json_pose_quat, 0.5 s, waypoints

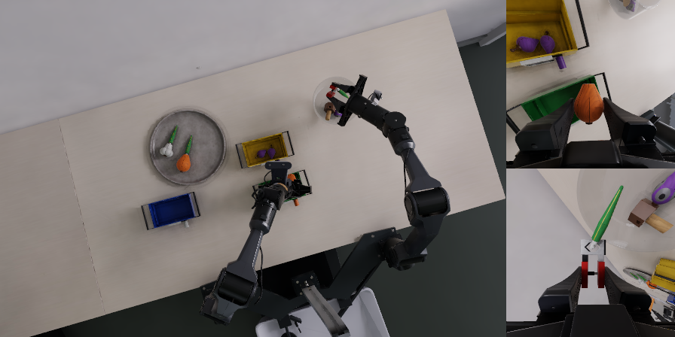R 549 -235 155, 72 48 -50, -70 53 -48, 37. L 304 -23 107, 6 -36 -93, -28 -90 33, 48. Camera 339 94 1481, 4 -1 -100, -28 -96 0
{"right": {"position": [0.549, -0.235, 0.155], "rotation": [0.500, -0.484, 0.718, 0.000], "gripper": 0.037}, "left": {"position": [0.304, -0.023, 0.107], "rotation": [0.179, 0.973, -0.132, 0.054], "gripper": 0.048}}

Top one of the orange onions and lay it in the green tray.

{"right": {"position": [0.555, -0.238, 0.153], "rotation": [0.501, -0.474, 0.724, -0.004], "gripper": 0.034}, "left": {"position": [0.289, -0.022, 0.104], "rotation": [0.180, 0.975, -0.126, 0.025], "gripper": 0.037}}
